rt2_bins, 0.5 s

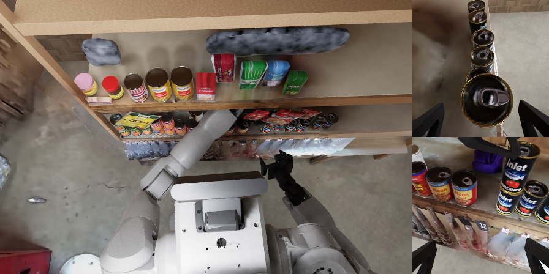R 352 -260 155, 86 21 -47, 24 -97 0, 89. L 535 -275 176, -3 -80 -60, -100 5 -1, 73. Camera 74 31 1346, 30 -2 -95, -6 -100 0

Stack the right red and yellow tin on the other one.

0 128 128 128 128 128 128 3 131 172 118 135 127 132 17
